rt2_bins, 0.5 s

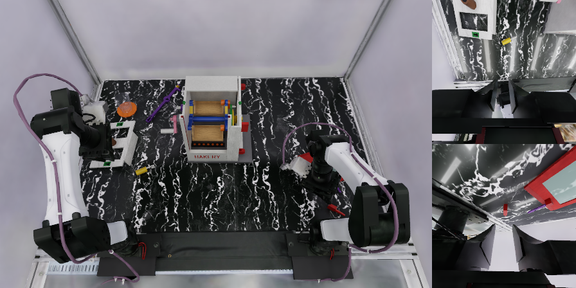R 143 -351 81, -15 -17 -97, 83 -55 -3, 38. L 210 344 245, 36 -9 -93, 2 -99 11, 26. Camera -183 11 959, 52 1 -86, 0 -100 -1

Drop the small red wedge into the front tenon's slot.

0 129 128 128 128 128 129 145 128 128 128 128 128 128 179
